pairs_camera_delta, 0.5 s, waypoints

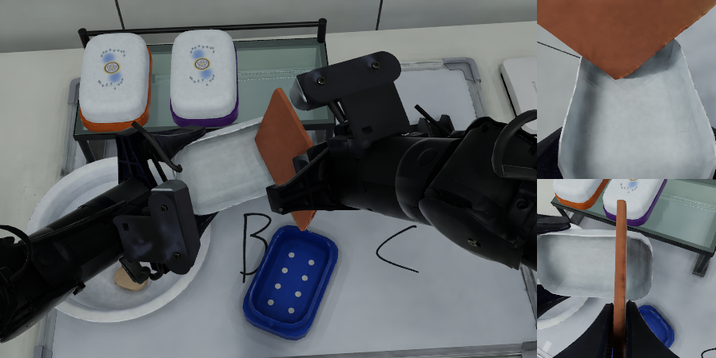R 37 -13 567, -41 -8 91, 87 -32 37, 6. L -69 -6 637, 61 -42 68, 16 90 41, 77. Camera 729, -1 -52 -85

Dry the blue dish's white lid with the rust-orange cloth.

R: position x=+8 y=+2 z=+5 rotation rx=-0.3 ry=+1.7 rz=-0.3 grip=-6 | L: position x=+1 y=-1 z=-2 rotation rx=+0.5 ry=+0.4 rz=+0.2 grip=-11
